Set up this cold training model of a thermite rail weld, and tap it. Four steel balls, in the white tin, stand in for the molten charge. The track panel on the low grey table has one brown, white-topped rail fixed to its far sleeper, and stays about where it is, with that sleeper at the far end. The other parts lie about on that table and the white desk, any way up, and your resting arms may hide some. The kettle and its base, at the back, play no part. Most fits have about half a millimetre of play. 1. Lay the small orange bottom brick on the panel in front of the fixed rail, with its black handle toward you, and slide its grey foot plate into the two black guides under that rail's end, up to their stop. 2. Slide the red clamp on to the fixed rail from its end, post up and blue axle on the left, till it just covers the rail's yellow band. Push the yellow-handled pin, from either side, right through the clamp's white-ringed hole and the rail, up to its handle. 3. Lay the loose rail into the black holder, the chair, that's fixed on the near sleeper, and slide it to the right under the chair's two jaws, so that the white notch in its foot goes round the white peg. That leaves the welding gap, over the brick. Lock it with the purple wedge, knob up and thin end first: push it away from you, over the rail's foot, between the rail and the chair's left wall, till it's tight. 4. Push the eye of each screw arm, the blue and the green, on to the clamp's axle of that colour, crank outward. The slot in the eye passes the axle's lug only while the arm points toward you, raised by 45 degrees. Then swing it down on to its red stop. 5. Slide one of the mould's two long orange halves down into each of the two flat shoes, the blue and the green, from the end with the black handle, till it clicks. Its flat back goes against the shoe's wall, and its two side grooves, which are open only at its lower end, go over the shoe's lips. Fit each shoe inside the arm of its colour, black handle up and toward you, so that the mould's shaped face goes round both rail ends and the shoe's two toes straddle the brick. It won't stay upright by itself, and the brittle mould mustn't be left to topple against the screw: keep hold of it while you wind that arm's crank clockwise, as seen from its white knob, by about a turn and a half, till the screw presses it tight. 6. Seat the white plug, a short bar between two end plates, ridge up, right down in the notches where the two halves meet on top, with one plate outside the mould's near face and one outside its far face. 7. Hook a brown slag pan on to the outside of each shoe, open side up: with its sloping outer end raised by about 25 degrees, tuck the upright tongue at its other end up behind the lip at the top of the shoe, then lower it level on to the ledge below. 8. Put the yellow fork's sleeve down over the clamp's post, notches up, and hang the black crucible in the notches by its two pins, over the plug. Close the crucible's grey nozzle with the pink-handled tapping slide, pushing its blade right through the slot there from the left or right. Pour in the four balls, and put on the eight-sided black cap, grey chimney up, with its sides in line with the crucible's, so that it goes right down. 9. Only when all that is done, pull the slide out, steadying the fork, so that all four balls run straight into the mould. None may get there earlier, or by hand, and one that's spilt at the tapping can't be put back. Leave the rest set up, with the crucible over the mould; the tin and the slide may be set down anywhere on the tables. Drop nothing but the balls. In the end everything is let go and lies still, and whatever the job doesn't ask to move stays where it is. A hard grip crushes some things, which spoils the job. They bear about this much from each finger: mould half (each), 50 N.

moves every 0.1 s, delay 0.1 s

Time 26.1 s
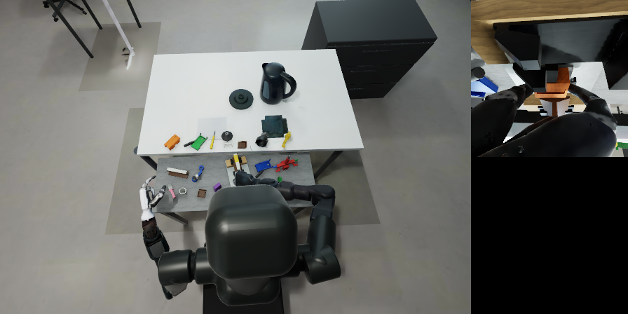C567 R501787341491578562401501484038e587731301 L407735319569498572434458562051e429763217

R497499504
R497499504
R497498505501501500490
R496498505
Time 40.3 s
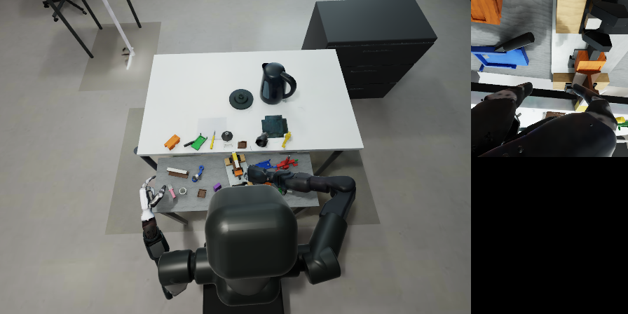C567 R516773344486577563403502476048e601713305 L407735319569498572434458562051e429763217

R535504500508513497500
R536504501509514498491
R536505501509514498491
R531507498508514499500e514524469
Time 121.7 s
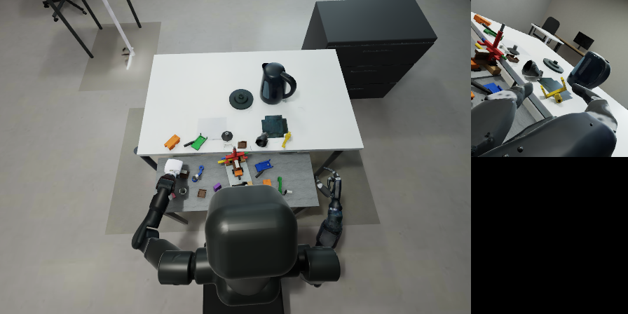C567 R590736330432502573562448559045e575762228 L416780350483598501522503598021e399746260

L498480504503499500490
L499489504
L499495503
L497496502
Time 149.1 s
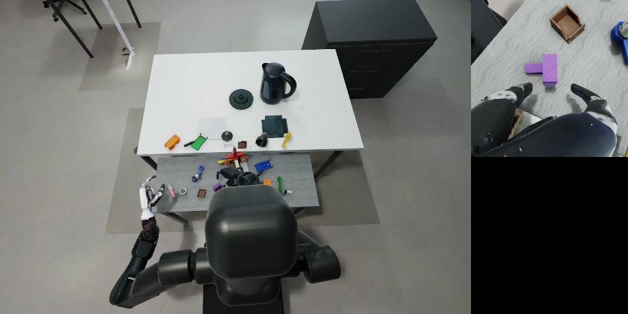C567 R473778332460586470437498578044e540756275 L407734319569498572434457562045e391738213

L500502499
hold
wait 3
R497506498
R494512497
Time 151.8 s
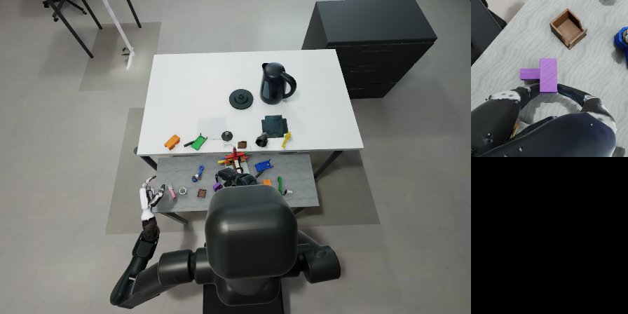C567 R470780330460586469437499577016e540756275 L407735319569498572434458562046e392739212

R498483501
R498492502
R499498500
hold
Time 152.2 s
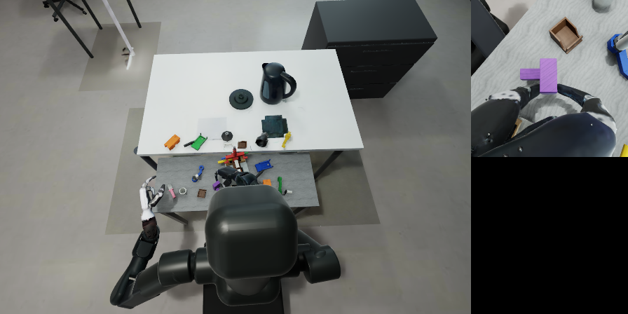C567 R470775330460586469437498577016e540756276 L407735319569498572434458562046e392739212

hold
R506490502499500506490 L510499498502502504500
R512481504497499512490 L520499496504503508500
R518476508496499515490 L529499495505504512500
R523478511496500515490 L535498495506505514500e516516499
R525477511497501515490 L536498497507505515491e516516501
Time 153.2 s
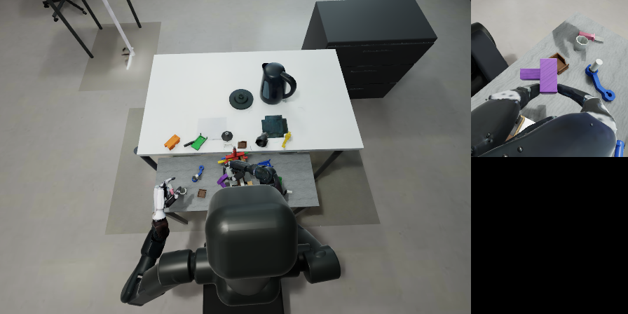C567 R481757334431558457439483577016e550756279 L429735317573517566462430560043e398745214

R531475506496500513490 L530496503506505516500
R520484503498500508490 L519496502504503509500e492497512
R519483502499500508490e523497503 L519497502504503510500e491496513
R521476500498499512490e528496503 L525499501505504515500
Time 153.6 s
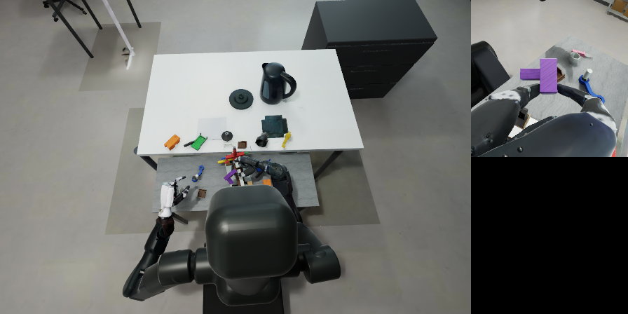C567 R491748336423544454442478578016e557756280 L439734318572527564478421557043e398747217

R519487503499500506490 L518496501504504510500
R517491505500502503490 L518497501504503510500
R514485502499501506490 L523499500505503515500
R508488501499500505490e516497502 L530498499506505517500e495498516
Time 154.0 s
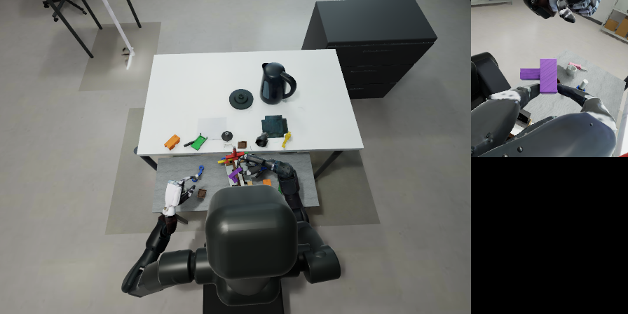C567 R497742336419535453443474578016e564755281 L446734319569536563496416553043e397746221

R504496501e516496502 L531497498506505517500e496499517
R503502500 L532498498507505517500
R502501500 L533498498507504516500
L535500500508504516500
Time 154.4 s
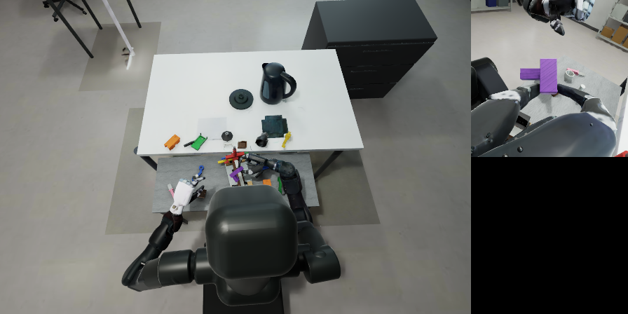C567 R499740337418532453444473579016e567754282 L458735318561549562521414547043e396747226

L538501501508505515500
Re509497502 L539502503508505514500
Re510497502 L540502504509505513500
R502501500 L529499503506504508500
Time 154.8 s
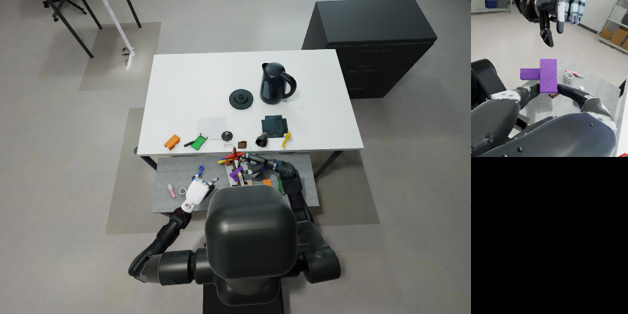C567 R498740336418531452444473578016e568754282 L472738319552556564543418537043e400751234

L525499503505504506500
L523501503506503507500
L523501503505504507500
L520501503503503506500
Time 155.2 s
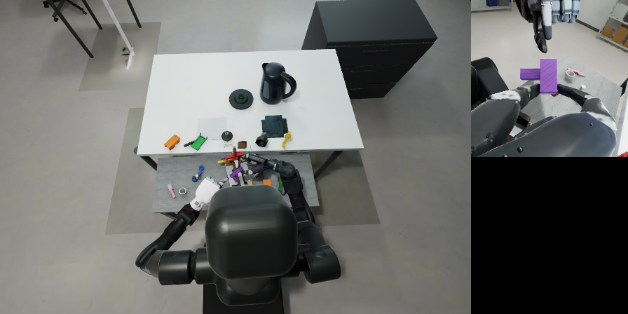C567 R499740336418532453444473578016e570753282 L482738320549557566553420529043e404754240

L512500502502502504500e508505509
L511500501502502502500
L509501501503502503500
Re506498501 L509502502503501503500
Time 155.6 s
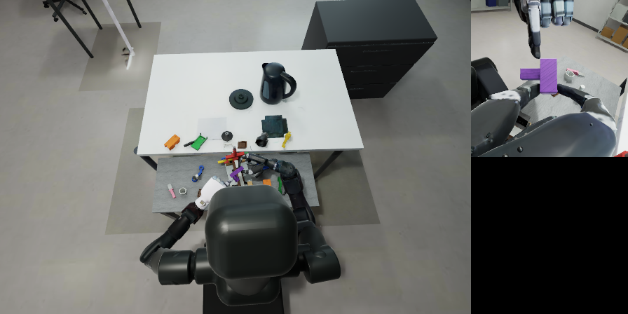C567 R499740337418532453444473579016e570753282 L487739321548558567558423525043e407756244

Re506498501 L509502502502501503500
L510502501501502503500
L509501501502502503500
L508501501502502503500
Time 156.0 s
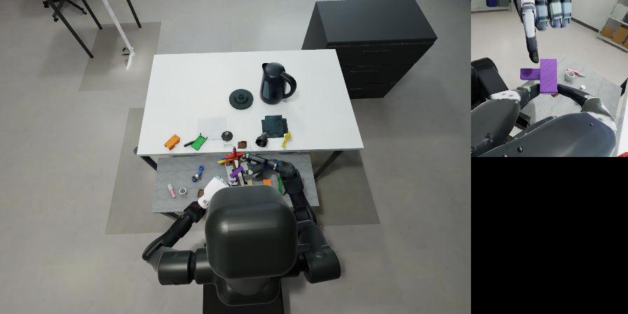C567 R498740336418532453444473578016e571753283 L489739321546558568561424523043e408756246

L505501501
L503500501
hold
hold
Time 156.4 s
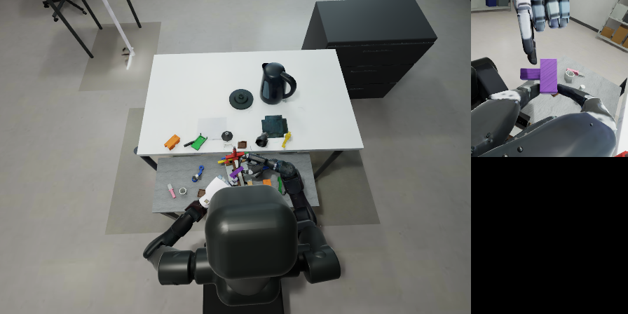C567 R499740337418532453444473579016e571753283 L491739322546558568563425521043e409757247

hold
L504504502
L507506504
L507505503
L505504504
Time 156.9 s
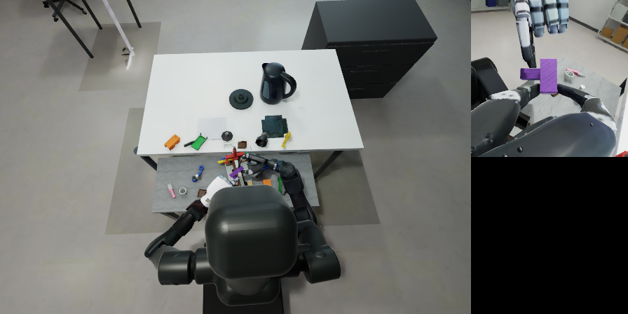C567 R499740337418532453444473579016e571753283 L492741323545559567563426522043e410757248

L504503504
L504504505
L503502503
L503502503
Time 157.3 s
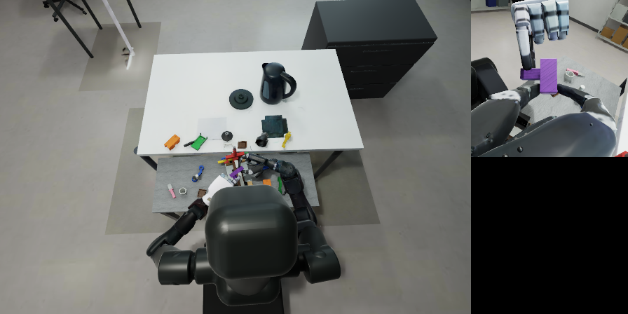C567 R499740337418532453444473579016e571753283 L493743324545559567563426522043e412758249

L504503504
L503502503
L502500501
L501499500501501500461
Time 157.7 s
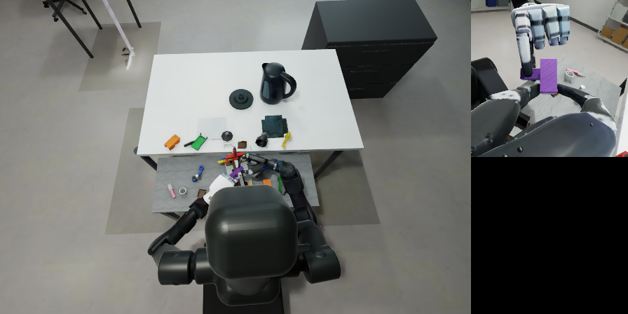C567 R499740337418532453444473579016e571753283 L494744326545559567563426522043e413758250

L501499500500501501461
L500499500500501501489
L500499500501501500492
L500500499500500500492
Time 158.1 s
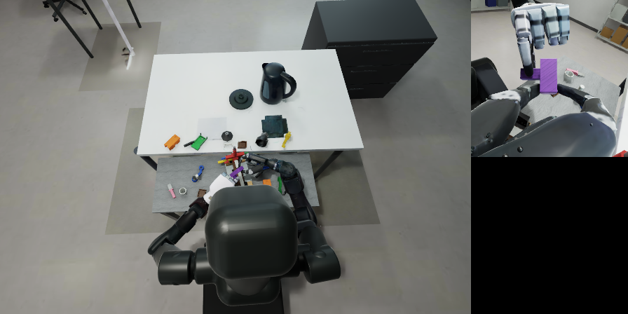C567 R499739337418532453445473579016e572753283 L494744326545558567564426521015e413758251

L501499499500500500492
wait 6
R500500500500500500537
R500500500500500500537
R500500500500500500523
R500500500500500500506
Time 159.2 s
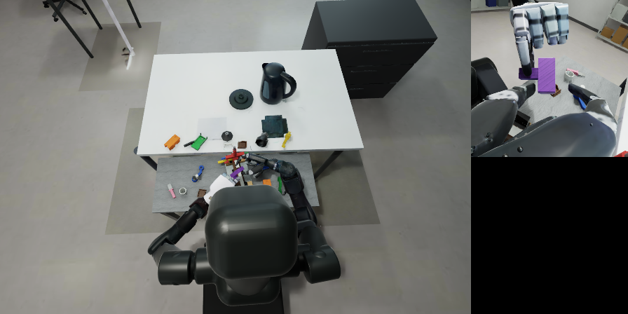C567 R499740337418532453444473579040e572753283 L495744325546558567564426521015e413758251

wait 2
R503499502
R507499503
R510498504
R513499505
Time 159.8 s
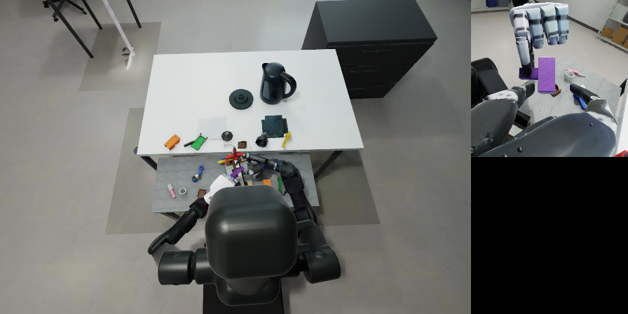C567 R499739337418532452444473578041e572752283 L495744325546558567564426521015e413758251

R510499505
R509499504
R508498503
R509498504
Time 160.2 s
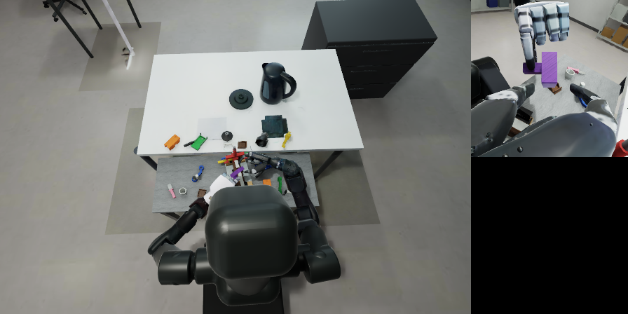C567 R503739338418532452444473579041e574751284 L495744325546558567564426521015e413758251

R509499504
R509499503e512495502
R508499503e512495502
R507500503
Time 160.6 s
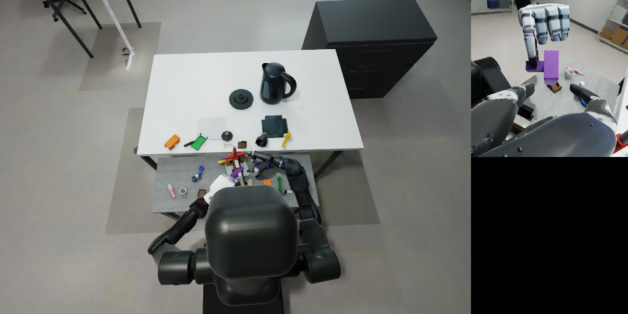C567 R505739339418531452444473578041e576750285 L495744325546558567564426521015e413758251

R504500502
hold
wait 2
R511498500502505501500 L501499497495499495492
R520497500503510502500 L503497494489497490492
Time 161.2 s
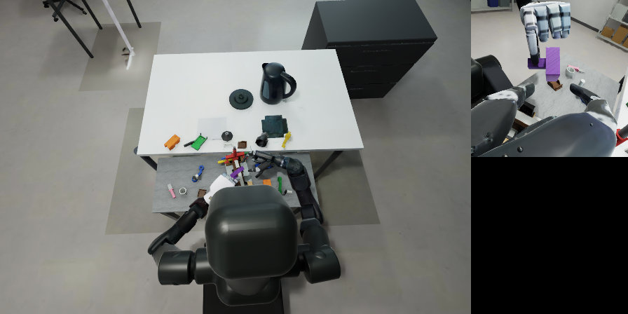C567 R507738340418532453445473579041e579750284 L495744325546559566563426521015e413758250

R532499496503515501500 L504497493487496488492
R539502493502517501500 L504496492487497488492
R529505493501512500500 L502498494491498492492
R529506493501512500505 L502498495492498493492
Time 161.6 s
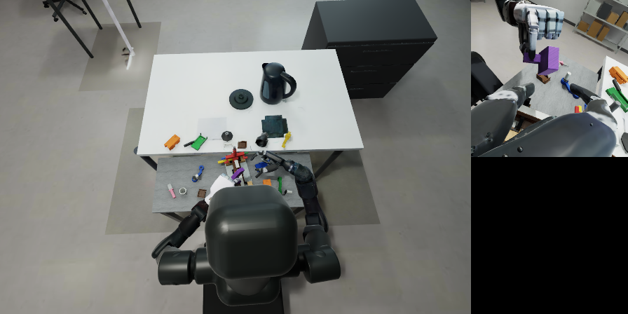C567 R517736340410531470460466585041e583753275 L496743323553562559552422535015e417761246

R533504494502514501505 L503498494489498491492
R528503494503512501500 L502498495491498492492
R531507493502512501500 L502499494491498492492
R535506493503514503500 L502500493489498491492
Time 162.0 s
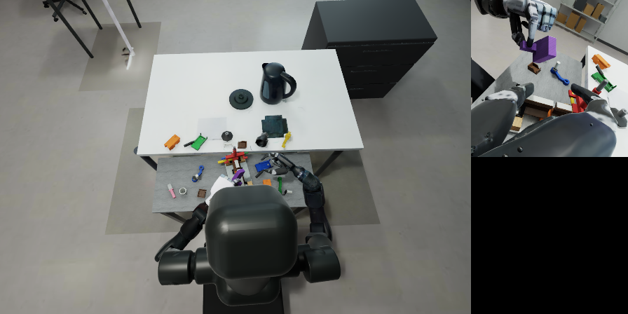C567 R528736339406530486475463589043e587756265 L497743321558563552543422546015e420762243

R530505494502512503500 L502500494491499493492
R530508493501512503500 L502500494491499492492
R533506493503514504500 L502500493489499491492e517506483
R527503495503511504500 L502500494491499493492e517506484
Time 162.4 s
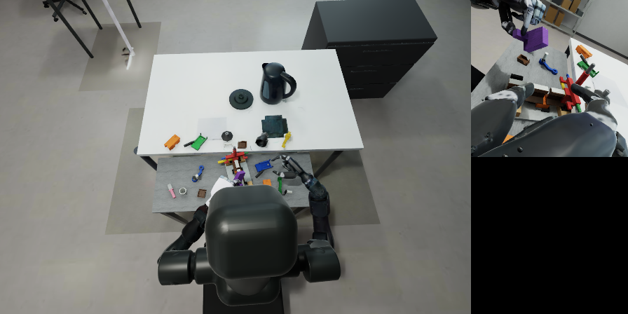C567 R540737339404526504492458590043e588758255 L498743319564563544534425557015e423764239

R528507493501512504500 L502499493491498491492
R532506492503514504500 L502500492489498490492
R526504493502512504500 L501501493491499492492
R526506492501512503500 L500501494491499492492
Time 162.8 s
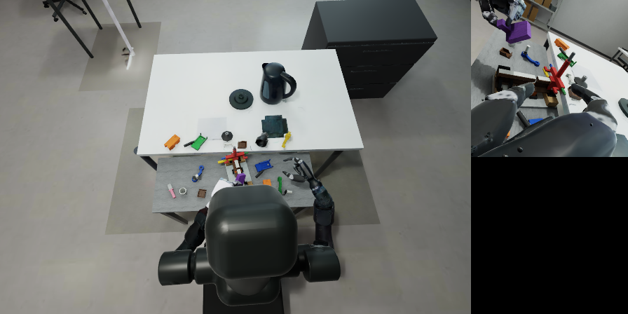C567 R552737338405521522510453588043e587759246 L499744316571560537525430567015e429765234

R530504491503514504500e495502474 L499501493489498490492e519503479
R525502492503511503500e496501479 L499501494491498492492e521503480
R527505490501511502500 L498500494491497492492
R532501490503515503500 L497501493490496490492
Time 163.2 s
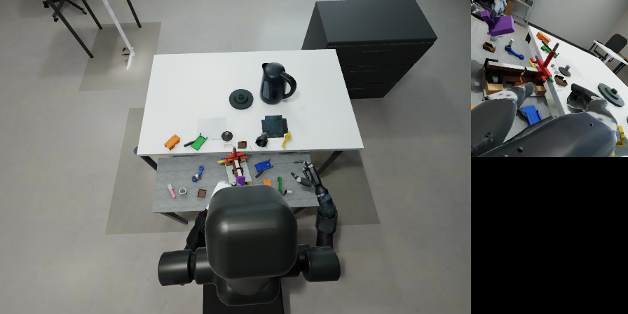C567 R561737336408516536524451584043e586760239 L499745314576556531517436575015e434766229

R526501492502512502500 L498501494492497492492
R526502490502512503500 L498503493491497492492e522499478
R531500490503514503500 L497503493489496491492e526499475
R526499492502512502500 L497503494491496492492
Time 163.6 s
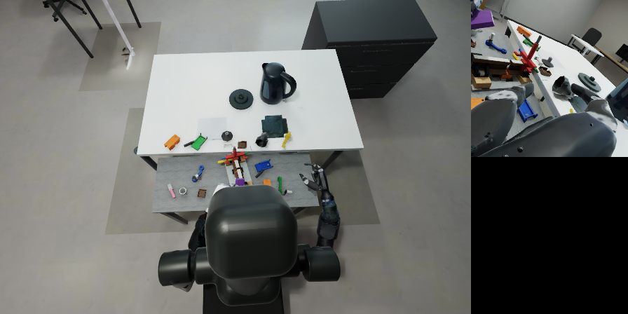C567 R573736334416511553541448575044e583761233 L498746312582550527506445583015e440766222

R526501491502512503500 L498505493491497492492
R531499491503514503500 L498508492488497490492
R524500493502511503500 L499507493491497493492e524496480
R519502494501509503500 L500510493490497492492e528494479
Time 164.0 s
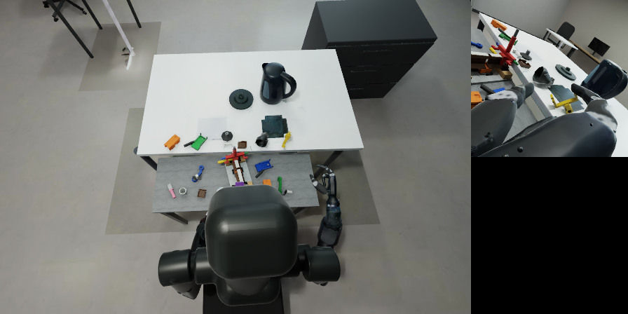C567 R584735332426505567555447565044e580761229 L498748309587544524498456590015e447765215

R520501494502509503500 L501512492487497489492
R513501496501506502500 L503519491485497488492
R506502497 L504523492485497488492
R501502499 L504526494485497487492
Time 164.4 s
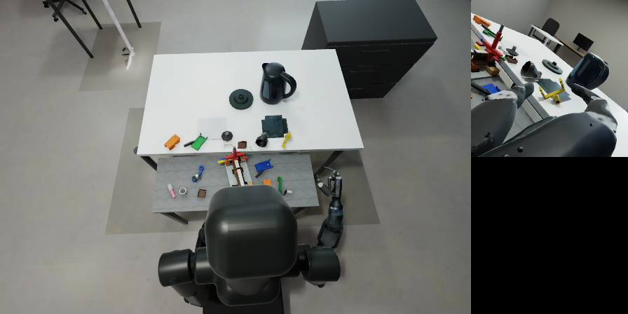C567 R590735330432502573562448559044e578762228 L499752306592534520490471595015e455763209

L502528495486496487492e519493486
L500529497487495487492e517493487
L499527498488495488492
L499519499492496492492
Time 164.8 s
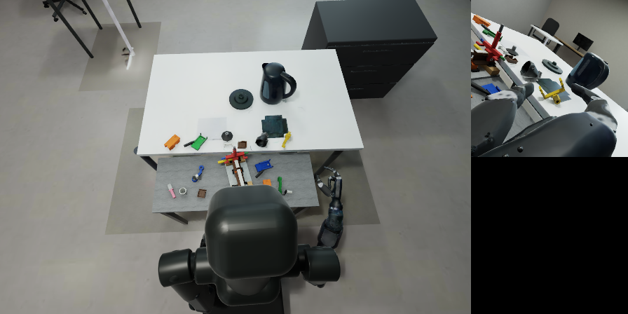C567 R590735330432502573562448559044e578762228 L500762304596519520482491598015e460761204

Re495502503 L499515500496497496492
Re495502503 L499512502498498497492
L498512502498499498492e493502502
L498510502499499498492e491502503
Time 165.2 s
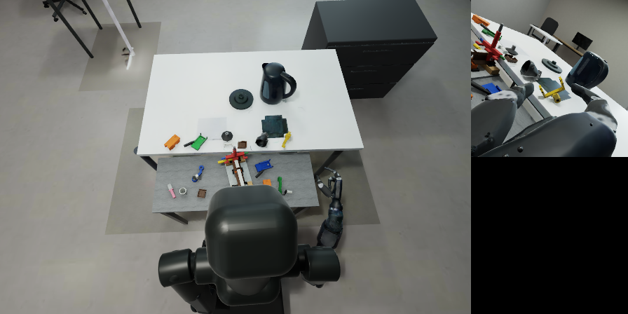C567 R591735330433501574563448558044e577762228 L500769304597514522478498598015e462760203

L500506501
L501506501
L501505502
L500507502
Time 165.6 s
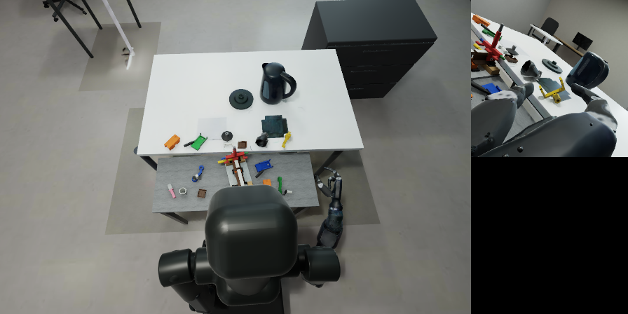C567 R590735330432502574562448558044e576762228 L499771305597513523477499597015e460761204

L499507502
L499504502e491502503
Le492502502
hold
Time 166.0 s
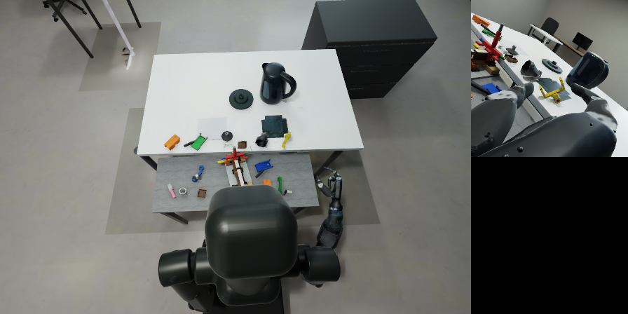C567 R590735330432502574562448558044e576762228 L499773306596513523477499597015e459761205

hold
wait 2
L499501502
L498502505501498500492
L497503507
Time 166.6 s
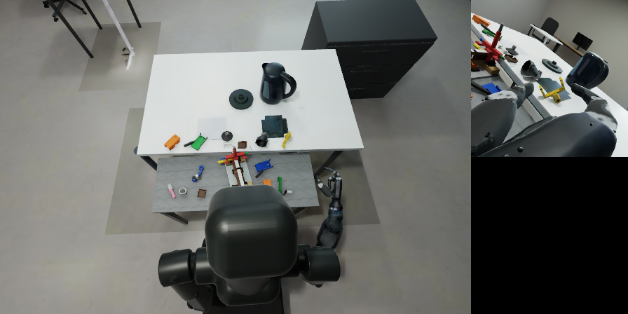C567 R590735330432502574562448558044e576762228 L499773306597512523477498597015e458761205

L497502506
L498500504
L498499503
hold
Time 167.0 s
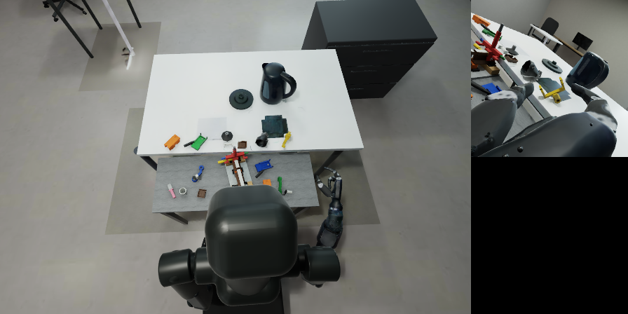C567 R590735330432502574562448558044e576762228 L498774307596513524476498597015e458762207

hold
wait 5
L499501502
L497502503
L497502504
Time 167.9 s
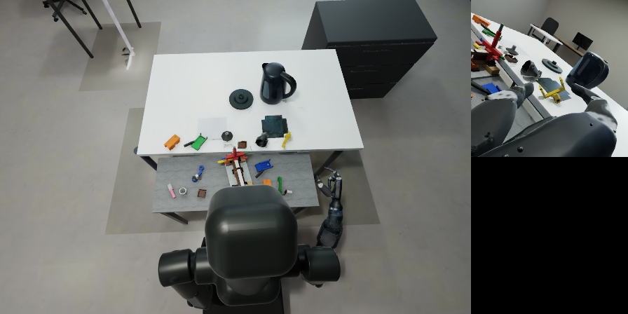C567 R590735330432502574562448558044e576762228 L498774308596512524476498597015e458762207

L498502503
L499501503
L499501503
L499501504
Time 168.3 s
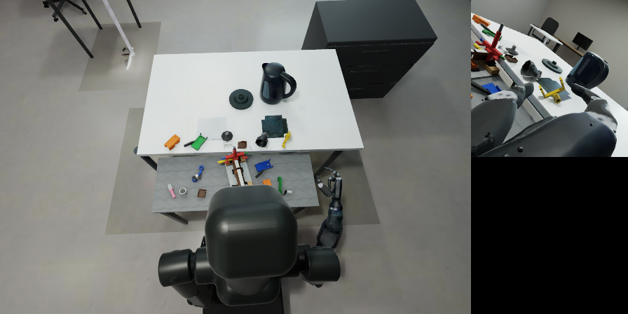C567 R590735330432502574562448558044e576762228 L497775310596512525475497597015e457763208

L499501505
L499501503e494502504
Le494501502
L500502500
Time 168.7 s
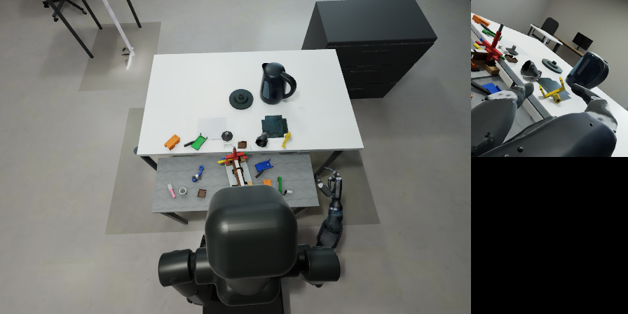C567 R590735330432502574562448558044e576762228 L497774311596512525475497597015e457763210

hold
hold
hold
hold
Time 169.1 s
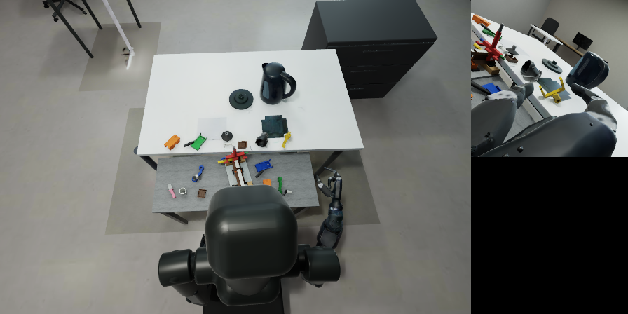C567 R590735330432502574562448558044e576762228 L497775311596512525476497597015e456763210

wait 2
L499499506
L499498513
L499498511501500499492
L499498510
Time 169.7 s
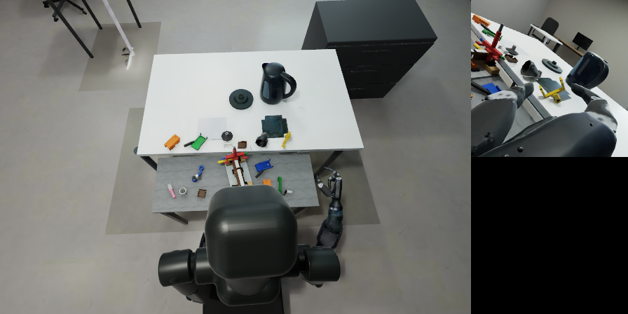C567 R590735330432502574562448558044e576762228 L497775313596512525476498597015e455764212

L499500510
L500499508
L500499508
L499499508
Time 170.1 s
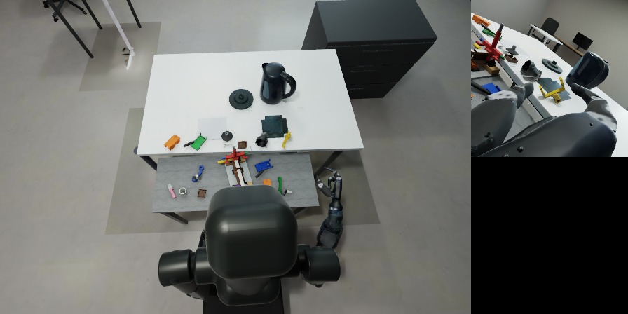C567 R590735330432502574562448558044e576762228 L496775316596512525475497597015e455765215

L499499507
L499499505
L499499505
L499499506
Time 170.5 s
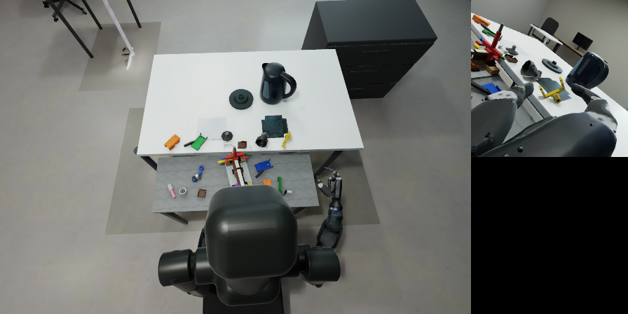C567 R590735330432502574562448558044e576762228 L495775318596511525475497597015e455765217

L499500508
L499500507
L499500506
L499500506
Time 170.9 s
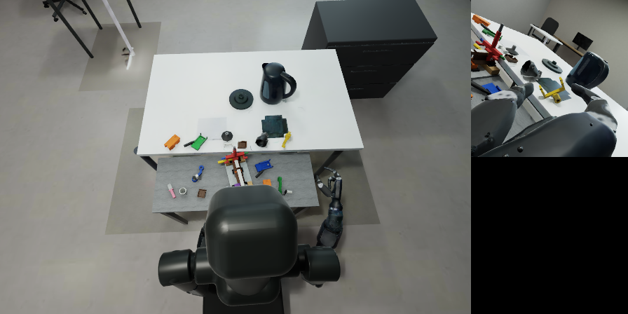C567 R590735330432502574562448558044e576762228 L495775319597511523477497597015e454766218

L499500506
L499500506
L499500505
L499500505
L499500506
L499500506
L499500505
L499500505
L499500506
L499500505
L498500507500498501492
L498500509501498501492
L497500510502498501492
L497500510503498502492
L497500510502498502492
L497499510502498501492
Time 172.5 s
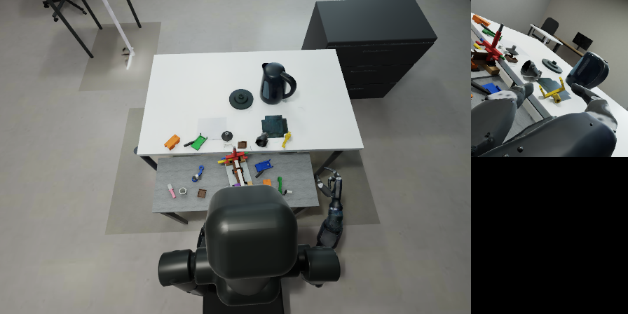C567 R590735330432502574562448558044e576762228 L495775319597511523478495597015e454766218

L497500510
L497500510
L497499510500497501492
L497499510500497501492
